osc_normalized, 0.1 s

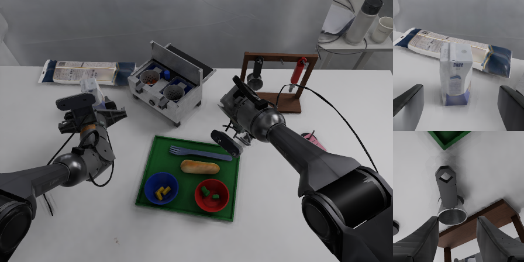R 469 -158 84, 39 -26 -88, 70 71 10, 35. L 509 251 112, 90 28 -33, 30 -95 1, 66. Camera 39 -18 722, 54 0 -84, 0 -100 0

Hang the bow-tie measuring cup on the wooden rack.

[-0.005, 0.002, -0.001, -0.014, 0.010, 0.024, 0.32, -0.003, -0.003, 0.001, 0.000, 0.000, 0.000, -0.25]
